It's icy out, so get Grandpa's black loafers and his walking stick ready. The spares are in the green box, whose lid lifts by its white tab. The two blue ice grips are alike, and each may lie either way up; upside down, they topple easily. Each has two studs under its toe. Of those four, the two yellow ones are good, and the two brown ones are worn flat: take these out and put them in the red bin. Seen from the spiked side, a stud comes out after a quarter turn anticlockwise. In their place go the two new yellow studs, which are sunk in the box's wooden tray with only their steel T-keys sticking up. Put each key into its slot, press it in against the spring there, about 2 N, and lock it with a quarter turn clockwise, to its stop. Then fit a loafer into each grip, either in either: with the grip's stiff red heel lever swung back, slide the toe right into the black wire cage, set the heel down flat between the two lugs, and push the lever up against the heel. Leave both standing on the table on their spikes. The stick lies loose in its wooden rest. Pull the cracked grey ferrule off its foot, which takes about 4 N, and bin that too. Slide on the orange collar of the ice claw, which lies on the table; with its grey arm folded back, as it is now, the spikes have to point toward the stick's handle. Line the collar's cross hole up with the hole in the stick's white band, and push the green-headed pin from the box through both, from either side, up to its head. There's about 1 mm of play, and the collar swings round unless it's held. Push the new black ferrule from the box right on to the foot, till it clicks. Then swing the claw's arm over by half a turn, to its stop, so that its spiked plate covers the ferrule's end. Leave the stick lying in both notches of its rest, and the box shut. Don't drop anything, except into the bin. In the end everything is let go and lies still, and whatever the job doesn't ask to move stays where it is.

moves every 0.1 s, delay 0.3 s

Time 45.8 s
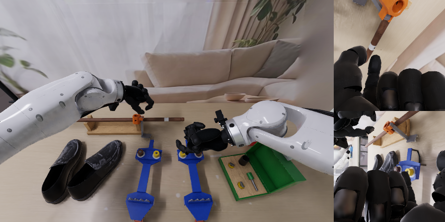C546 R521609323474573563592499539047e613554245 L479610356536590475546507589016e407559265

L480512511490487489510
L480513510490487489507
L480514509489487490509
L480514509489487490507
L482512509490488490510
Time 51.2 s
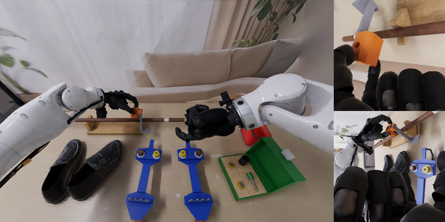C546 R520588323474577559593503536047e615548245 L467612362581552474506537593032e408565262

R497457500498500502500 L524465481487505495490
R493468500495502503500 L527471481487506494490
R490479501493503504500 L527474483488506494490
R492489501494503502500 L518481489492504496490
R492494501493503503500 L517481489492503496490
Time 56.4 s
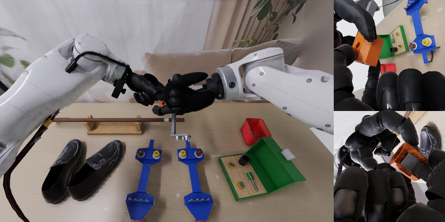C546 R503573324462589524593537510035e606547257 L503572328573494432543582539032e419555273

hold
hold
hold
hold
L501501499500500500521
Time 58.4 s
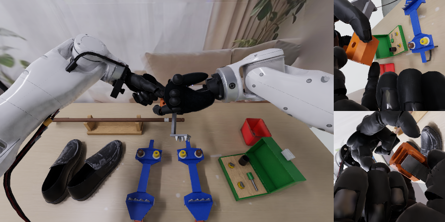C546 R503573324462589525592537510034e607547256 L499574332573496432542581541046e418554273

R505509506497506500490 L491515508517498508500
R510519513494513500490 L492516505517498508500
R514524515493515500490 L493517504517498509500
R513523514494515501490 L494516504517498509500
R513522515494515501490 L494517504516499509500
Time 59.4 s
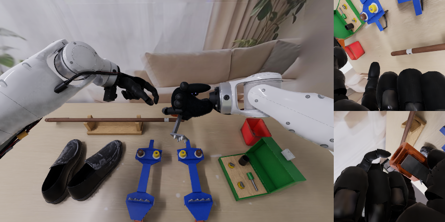C546 R511589334469593522588536471034e609552252 L489588342572550452517554582046e406555267

R513523516493515500490 L494518503516498508500
R512522516494515501490 L494518502516498509500
R513523516494515501490 L495518502516498509500
R513523515494515501490 L495518502516498509500
R512522516494515501490 L495519503515498509500
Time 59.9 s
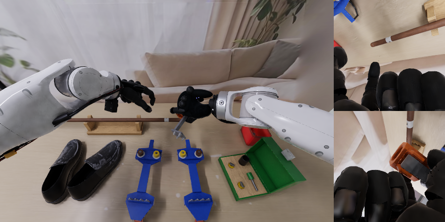C546 R519601342474595519576532444034e608556250 L486596346564572475507528596046e400558261

R512522516493515500490 L495519503515499508500
R512522516493515500490 L495519503516499508500
R512522516494515501490 L494520502516498509500
R512523516494515501490 L495520502515498509500
R513523516494515501490 L495520502515498509500
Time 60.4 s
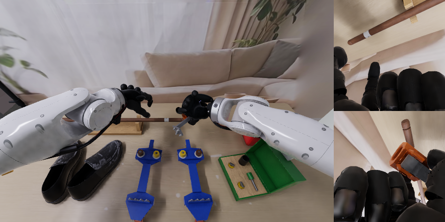C546 R525611349477596515559526424034e605560251 L483603349554584499501500600046e398560257

R513522516494515501490 L495520503516498508500
R513523517493515501490 L496522503515498508500
R512523517493515501490 L494523504515498509500
R513522517494515500490 L495522504516498509500
R514522516494515500490 L494522504515497509500
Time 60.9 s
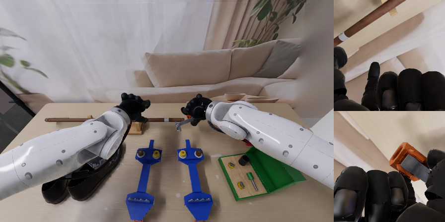C546 R532624358479597509533516407034e598566254 L479611353539586531498467594046e399566254

R512521516494515501490 L495522504514498508500
R508514511496510501490 L497515502508499505500e511517493
R504511509496508500490 L498509500502499502500e506512493
R503511510496509500490 L499503501
R501510510497508501490
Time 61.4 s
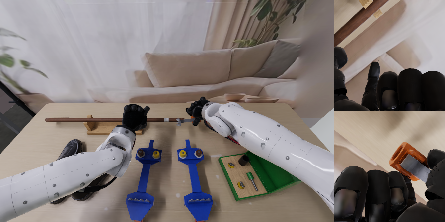C546 R538634364480598504510506401034e590569259 L476620355527580554502443582046e404573253

R501507507498505501490
R497502504
R493499502 Le502507494
R491498502 Le502508493
R492499502 L499502499
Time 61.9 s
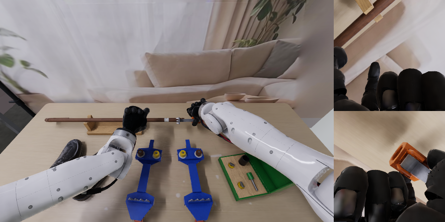C546 R539639368480598501499501400034e584570261 L476620355526580554501443582046e405575251

R492499501
R492500501
R494500501
R497500501
Le502506495
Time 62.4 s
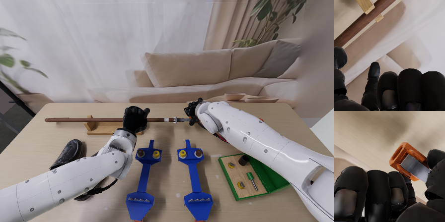C546 R535639368479598501499501400034e582571262 L476620355526580554501443582046e406577249

Le502505495
hold
hold
hold
hold
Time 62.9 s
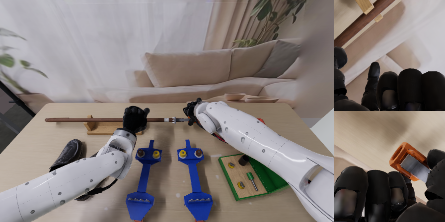C546 R535639368480598501499501400034e581571263 L476621355526580554501443582046e406578248

hold
hold
hold
R496499499500501499490
R492499498501502499490
R488499498
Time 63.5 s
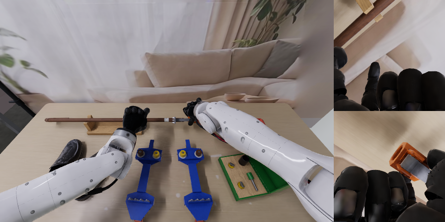C546 R535639368480598501499501400034e581571263 L476620355526580555501443582047e406578248

R488500498
R490501498
R491501499
R491500500
R491500500
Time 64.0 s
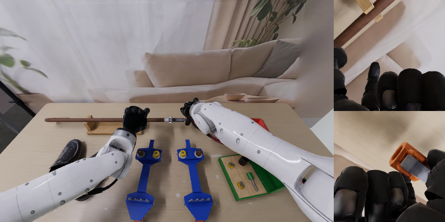C546 R531638368480598503498502400034e579571263 L476620355526580555501443582047e406578248

R487500500
R484501499
R477500499
R472500500
R469500500
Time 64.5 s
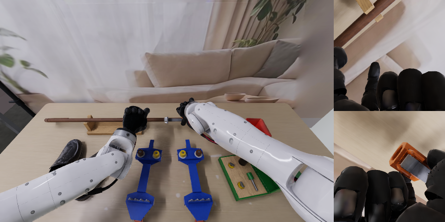C546 R524638368480598503497502400034e574572265 L476620355526580555501443582047e406578248

R473500500
R484501500
R487501500
R488501500
R486500499
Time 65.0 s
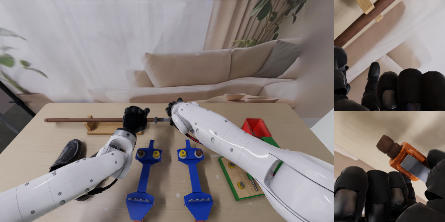C546 R511638368480598502498502400034e565572267 L476620355526580555501443582047e406578248

R489500499
R493501500
R494501500
R494500500
R493500500
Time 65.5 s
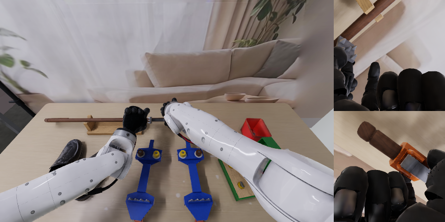C546 R505638368480598502498502400034e560571268 L476620355526580555501443582047e406578248

R493500500
R495500500
R498500500
hold
hold
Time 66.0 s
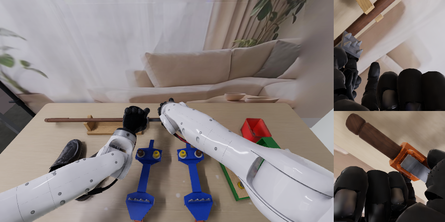C546 R502638368480598502498502400034e558571268 L476620355526580555501443582047e407578248

hold
L503507505
L505514509
L503514509
L501512508
L501510507
L501509506
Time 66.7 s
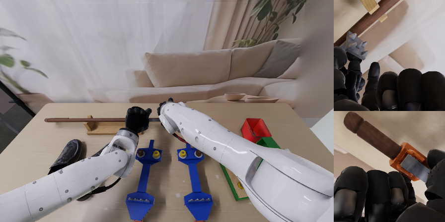C546 R502638368480598502497502400034e557571268 L478624357527580554501443582047e410580249

L500508505
L500507505e508507497
L500507505e508507497
L500507504
L500506504
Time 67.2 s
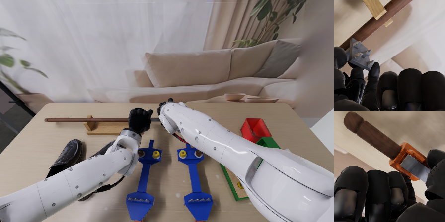C546 R502638368480598502497502400033e557571268 L479628360526580554502443582047e414582250

L500503502500500501495
L499501501500500501495
L498500501500500500489
L498500501500500500489
L498500501501500500489
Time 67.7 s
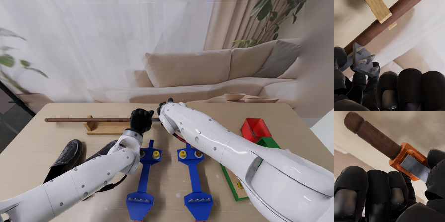C546 R502638368480598502497502400033e557571268 L480630361526580554502443582046e416583250

L498500501501500500489
L497500501500500500489
L497500501500499500495
L497500501500499500495
L498500501500499500495
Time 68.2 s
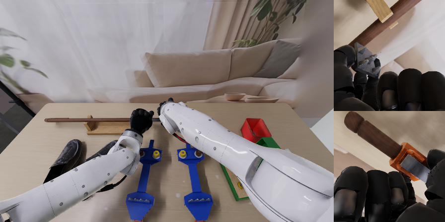C546 R502638368480598503497502400033e557571268 L480630361527580554502443582031e416583250

L498500501500500500505
L498500501
L498500501
L498500501
L498499501
L498499501
L498499501
R500500500499501499523 L498499501
R500500500499501499523 L498499501
R500500500500500500519
L503500499
L504500499
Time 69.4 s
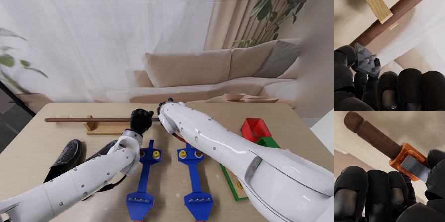C546 R502638368481598502497501400041e557571269 L479630361527580554502443582030e416583250

L504500499
L503500499
L502500499
hold
hold
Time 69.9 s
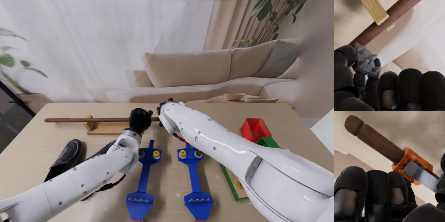C546 R502638368481598502497501400052e559570269 L479630362526580554502443582030e416583250

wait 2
R505481498500501500500
R510462497500502500500
R521456490501510500500
R528463480501516501500
R527476475501515501500
R525484477500513501500
R524488478500512500500
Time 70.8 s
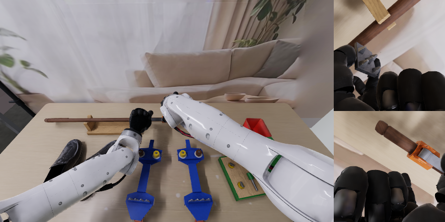C546 R509626365482598504486501401052e566569269 L479630361527580554502443582030e416583250

R526493478500512500495
R526498476500511500495
R528501476500510500500
R519501484500506500500e512509488
R519501484499507500500e510512486
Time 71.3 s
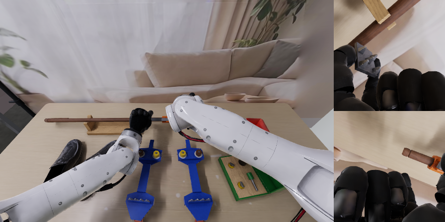C546 R524618352483598509460501408049e579569264 L479630361527580554502443582030e416583250

R523502478499510501500
R529501477500511501500
R519501484500507500500
R519501484500507499492e507512484
R525501479500509500492e509516480
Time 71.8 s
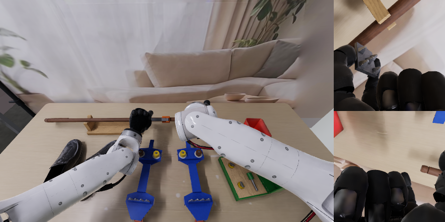C546 R536618342484598512445501416049e587572258 L479630361527580554502443582030e416583250

R529504474498511502500
R520501484499507501500
R519500485500507500500e506510484
R525500481500510500500e503519476
R528503475499511501500
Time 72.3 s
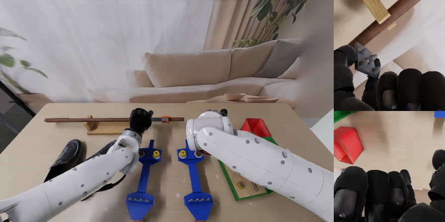C546 R546619333485598513434500424041e592576251 L479630361527580554502443582030e416583250

R520502483499507500500
R519505480498509502491e473537460
R526501480500511501491e471533459
R529504474499512502500
R520503482499508501500
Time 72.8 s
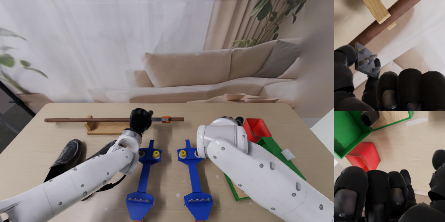C546 R557618325489598516424502435039e588587238 L479630361527580554502443582030e416583250

R519505483499508501500e485511477
R525507480500510501500e484511474
R529509476499512501500
R520506484499508500500
R517512487500508500500e482507481
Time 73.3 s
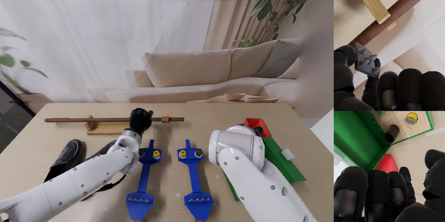C546 R569620314490598517413500450032e577597222 L479630361527580554502443582030e416583250

R520519484500511500500e474509476
R521526480498512501500
R516518486499508500500
R513516490499507500500e478504487
R512516491500506500500e470505487
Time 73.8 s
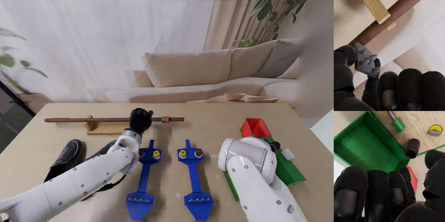C546 R579626306493598519406500466032e569601212 L479630361527580554502443582030e416583250

R510517490499506500500
R509513491499505500500
R507510494499504500500e479501495
R506509495499503500500e473501495
R504509495499503501500
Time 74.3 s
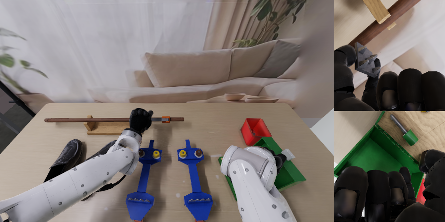C546 R584633302495598519403500476032e561602207 L479630361527580554502443582030e416583250

R506508495499503500500
R506507496e486500497
R505507496500502499500e483499497
R503506496
R502503497
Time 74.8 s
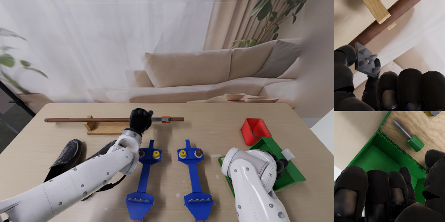C546 R587636301496598519402500480032e554602205 L479630361527580554502443582030e416583250

R501501498
hold
hold
hold
hold
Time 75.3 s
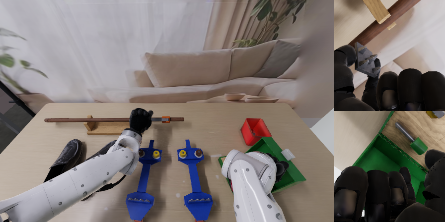C546 R587637299496598519402500481032e551602205 L479630361527580554502443582030e416583250

R500509502500501500500
R500516503
R499519503499502500500
R499515502e489499503
R499510502e488499502
R499509501
R500508502
R499508501
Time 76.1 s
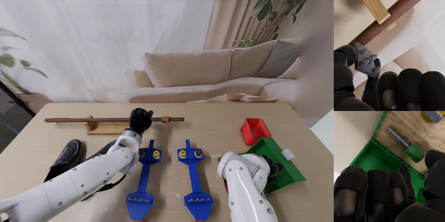C546 R587644301497598519401500484032e549602206 L479630361527580554502443582030e416583250

R500508501
R500506501e491499501
R500504501500500500487e490499501
R499503501500501501487
R500503500500500500491
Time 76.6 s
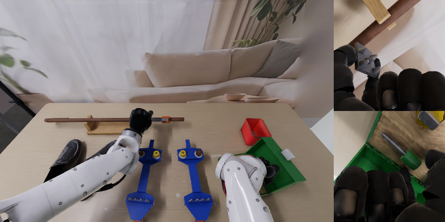C546 R587647301497598519401501483032e547602206 L479630361527580554502443582030e416583250

R500503501
R499503500500500500484
R499502500499500500486
R499501499499500500488
R499501500500500501488
